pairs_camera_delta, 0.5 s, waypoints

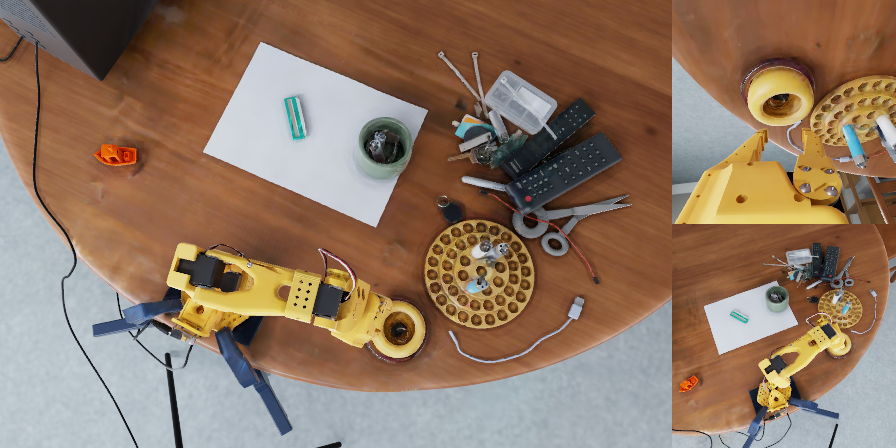R 59 124 767, 41 29 87, 46 -89 8, 28. Camera 880, 0 -22 -98

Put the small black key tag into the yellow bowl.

done
